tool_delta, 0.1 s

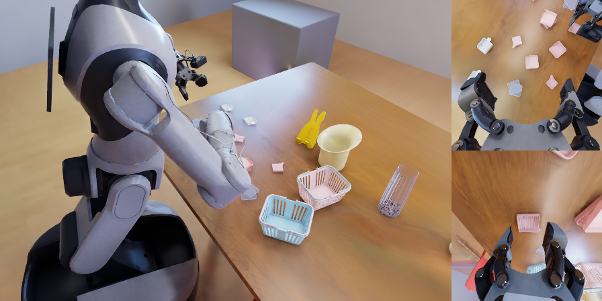R -28 889 877, 0 100 0, 83 0 56, 59. L -119 708 1196, 62 71 -35, -49 0 -87, 121. Camera 918, 0 65 76, 100 0 0

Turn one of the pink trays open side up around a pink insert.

R500500506500500500499 L500500500500500500500
